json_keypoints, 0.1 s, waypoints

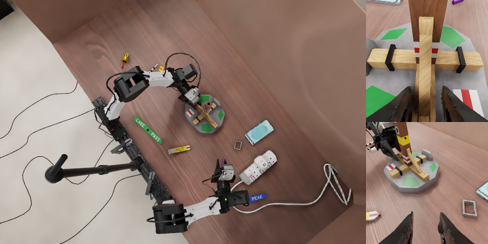R 324 -233 150, 52 75 -41, 80 -60 -7, 24. L 406 59 48, 9 -85 -52, -99 -12 1, 33. Camera 181 -132 1406, 8 12 -99, 81 -58 0
{"right": {"points": [260.9, -322.6, 199.3, 306.2, -219.8, 151.6, 341.4, -246.1, 148.7]}, "left": {"points": [394.3, 161.1, 110.0, 379.3, 55.7, 48.5, 431.8, 62.0, 47.7]}}

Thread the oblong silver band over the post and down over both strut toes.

{"right": {"points": [261.8, -323.3, 198.5, 306.8, -220.3, 151.1, 342.2, -246.7, 147.8]}, "left": {"points": [393.8, 162.0, 112.3, 378.9, 55.5, 52.6, 432.4, 61.6, 52.6]}}
